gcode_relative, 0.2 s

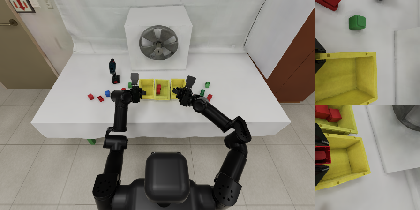R 684 -146 122, 86 5 -51, -12 -95 -29, 32. L 721 158 71, 77 1 -64, 1 -100 0, 10. Camera -94 18 923, 62 0 -78, -1 -100 -1

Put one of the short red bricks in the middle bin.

T1 G91 G1 X13.9 Y52.4 Z2.5 A2.5 B3.3 C5.9 S0.0
T2 G91 G1 X0.0 Y0.0 Z0.0 A0.0 B0.0 C0.0 S0.0
